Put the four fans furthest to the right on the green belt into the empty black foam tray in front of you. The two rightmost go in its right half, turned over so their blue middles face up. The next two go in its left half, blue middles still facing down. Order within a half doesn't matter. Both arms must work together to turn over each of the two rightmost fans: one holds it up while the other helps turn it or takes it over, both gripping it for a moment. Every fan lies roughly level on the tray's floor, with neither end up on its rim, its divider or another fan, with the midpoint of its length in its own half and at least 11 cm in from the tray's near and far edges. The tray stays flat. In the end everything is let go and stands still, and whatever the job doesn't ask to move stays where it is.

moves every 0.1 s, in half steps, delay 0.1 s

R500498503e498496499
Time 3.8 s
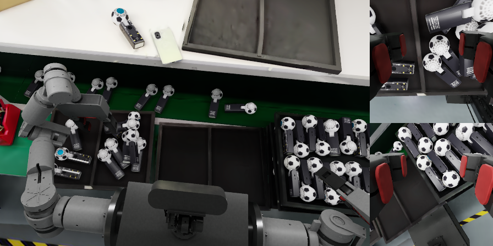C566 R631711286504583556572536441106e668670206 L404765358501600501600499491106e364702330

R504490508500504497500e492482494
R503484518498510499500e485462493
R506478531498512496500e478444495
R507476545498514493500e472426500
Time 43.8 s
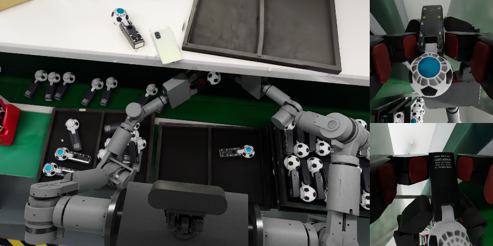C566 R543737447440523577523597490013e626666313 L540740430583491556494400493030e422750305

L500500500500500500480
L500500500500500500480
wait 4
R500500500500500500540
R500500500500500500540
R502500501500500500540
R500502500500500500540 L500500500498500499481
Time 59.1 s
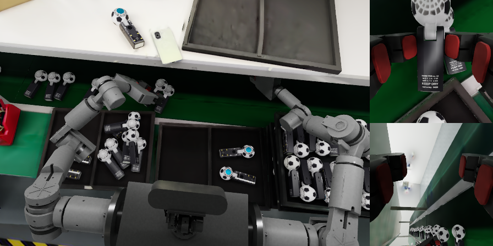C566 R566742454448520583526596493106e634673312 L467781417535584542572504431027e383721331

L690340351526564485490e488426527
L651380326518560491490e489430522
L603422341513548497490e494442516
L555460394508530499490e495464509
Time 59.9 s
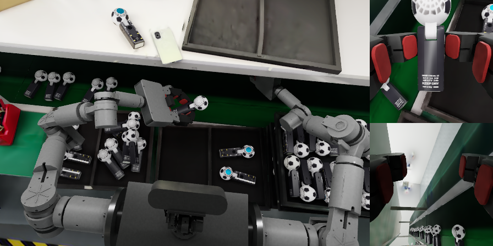C566 R566742454448520583526596493106e634673312 L507748377562573529528514405027e380704337

hold
L503534471498508506490e511516499
L505614395490526521490e541556495
L500690301485548537490e577600483
L490710235481566541490e601626464
L490616335488542524490e562578473
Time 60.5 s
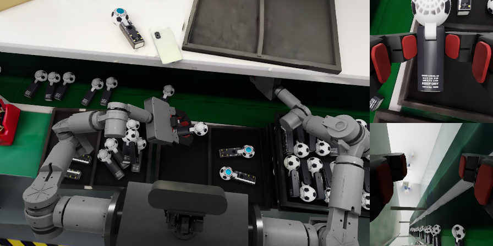C566 R566742454448520583526596493106e634673312 L507775350552585509502510401027e390717335

L485586341490542518490e559572464
L478586317490550518490e571582450
L479564341491542514490e559564455
L492520438496516505490e524526481
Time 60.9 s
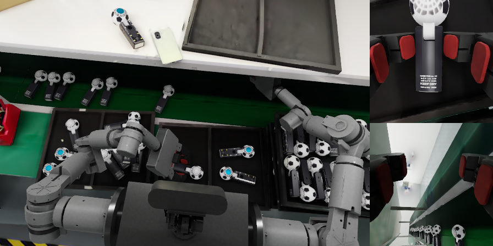C566 R566742454448520583526596493106e634673312 L503794316539591488470500405025e403733327

L499502492
L502500501
hold
hold
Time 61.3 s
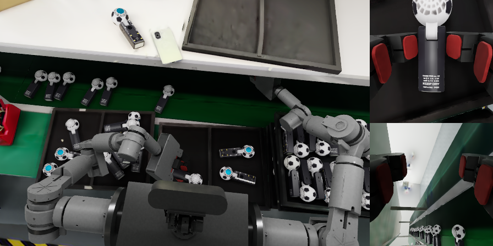C566 R566742454448520583526596493106e634673312 L502796309537592485464499407025e406736325

hold
L500500500500502500540
L500500500500502500540
L498500499500500500540
L500500500500500500540
L500500500500500500540
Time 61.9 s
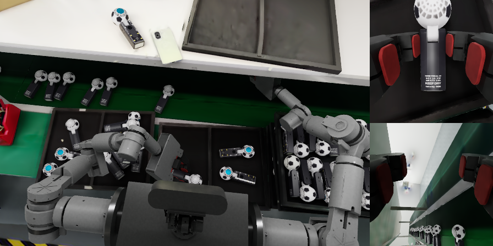C566 R566742454448520583526596493106e634673312 L503796309537591484463499407070e406736325

L500500500500500500520
L500500500500500500513
L499500502500500500508
hold
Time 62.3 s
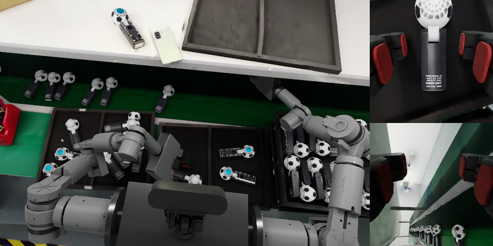C566 R566742454448520583526596493106e634673312 L502796309537592484463499407106e406736325

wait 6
L515462513498492499500e524482509
L541392529494480498500e566448527
L546374526493480496500e578436529
L525430508497492497500e542462515
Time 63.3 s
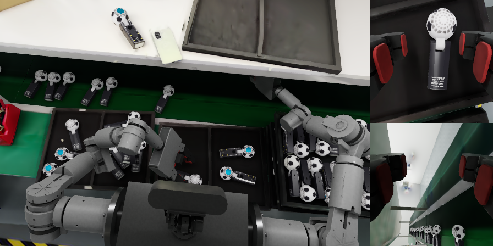C566 R566742454448520583526596493106e634673312 L508783313540591485472497404106e413731328

L503486497
hold
hold
hold
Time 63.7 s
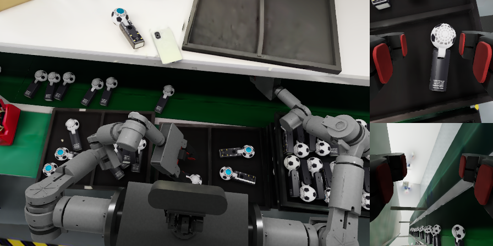C566 R566742454448520583526596493106e634673312 L509777313541590486473497404106e417727329

L502502528499490502500e497496503
L506508602500464503500e485494506
L497516696504430501500e468492510
L466520777507406501500e453490513
L417518822510394501500e449486514
